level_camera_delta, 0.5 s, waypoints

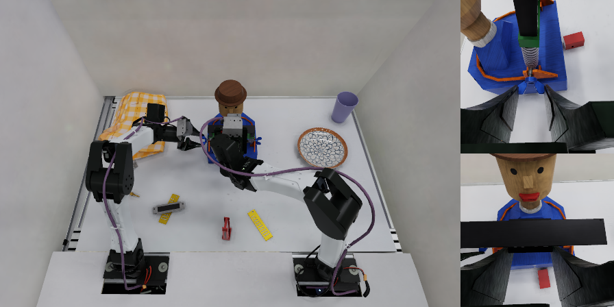R -10 754 540, 2 23 97, 100 0 -3, 52. L -126 832 581, 95 28 9, 1 27 -96, 39. Camera 935, -2 85 53, 100 2 0

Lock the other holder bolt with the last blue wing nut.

R499500499500499499460 L502499502501500500461
